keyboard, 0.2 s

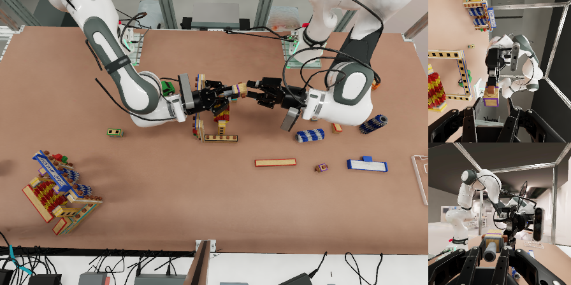R 69 596 384, 97 -11 23, 22 -3 -97, 31. L 119 581 387, -94 12 32, -12 -99 2, 57. Camera 935, 0 95 32, 100 0 0

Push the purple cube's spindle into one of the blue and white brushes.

R> x31 L> a5 f1 w1
